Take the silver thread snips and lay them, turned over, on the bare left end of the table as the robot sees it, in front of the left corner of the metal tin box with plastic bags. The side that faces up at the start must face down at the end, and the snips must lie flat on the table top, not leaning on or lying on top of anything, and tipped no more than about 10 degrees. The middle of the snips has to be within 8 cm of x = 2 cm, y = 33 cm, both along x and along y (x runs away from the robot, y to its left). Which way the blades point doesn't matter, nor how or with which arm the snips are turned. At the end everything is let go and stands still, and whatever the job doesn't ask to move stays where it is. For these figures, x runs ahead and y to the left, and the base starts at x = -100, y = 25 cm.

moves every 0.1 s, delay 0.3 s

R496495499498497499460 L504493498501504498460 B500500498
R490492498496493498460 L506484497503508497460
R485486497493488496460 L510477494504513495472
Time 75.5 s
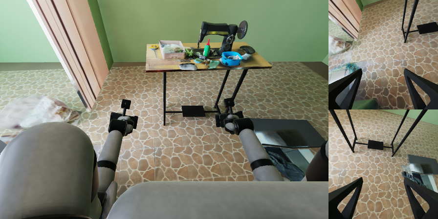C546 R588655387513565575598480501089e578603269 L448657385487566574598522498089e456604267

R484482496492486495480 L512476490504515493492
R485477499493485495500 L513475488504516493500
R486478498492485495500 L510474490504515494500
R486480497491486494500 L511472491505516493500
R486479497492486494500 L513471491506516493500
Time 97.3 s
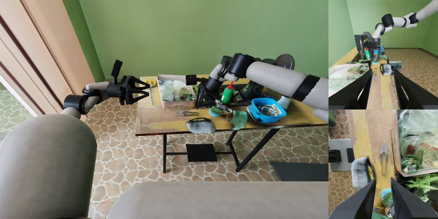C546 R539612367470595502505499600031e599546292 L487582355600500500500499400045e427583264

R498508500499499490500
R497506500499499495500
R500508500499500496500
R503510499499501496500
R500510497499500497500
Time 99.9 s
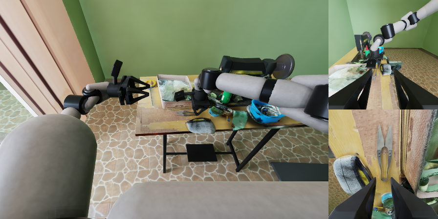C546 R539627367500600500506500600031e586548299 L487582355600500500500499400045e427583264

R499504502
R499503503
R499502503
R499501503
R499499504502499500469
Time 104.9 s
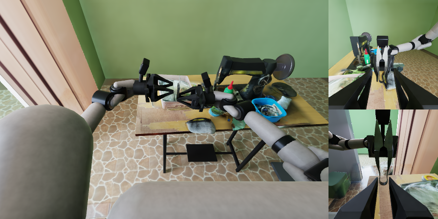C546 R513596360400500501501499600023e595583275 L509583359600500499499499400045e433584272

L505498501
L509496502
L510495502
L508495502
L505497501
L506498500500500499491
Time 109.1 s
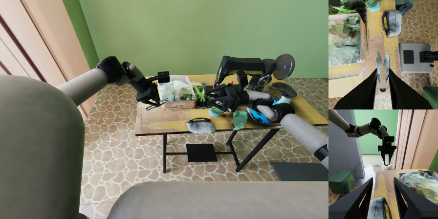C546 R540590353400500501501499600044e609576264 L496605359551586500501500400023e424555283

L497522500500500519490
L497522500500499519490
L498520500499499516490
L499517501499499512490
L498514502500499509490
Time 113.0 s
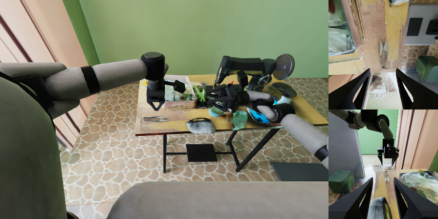C546 R541590353400500501501499600044e609576264 L493607359500600501500501400054e437540296

L498500499
hold
hold
hold
hold
hold
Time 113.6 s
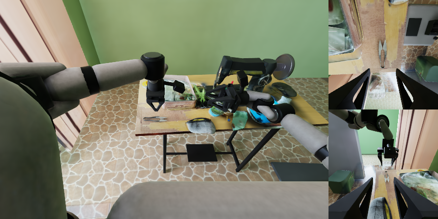C546 R541590353400500501501499600044e609576264 L493607359500600499501499400054e437540296

hold
hold
hold
hold
hold
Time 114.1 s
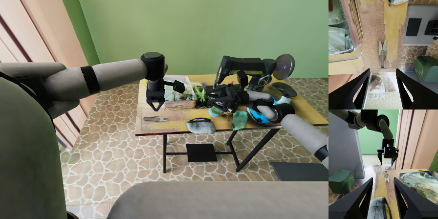C546 R541590353400500501501499600044e609576264 L493607359500600499501499400054e437540296

hold
hold
hold
hold
hold
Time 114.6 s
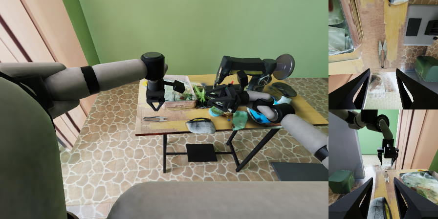C546 R541590353400500501501499600044e609576264 L493607359500600499501499400054e437540296

done
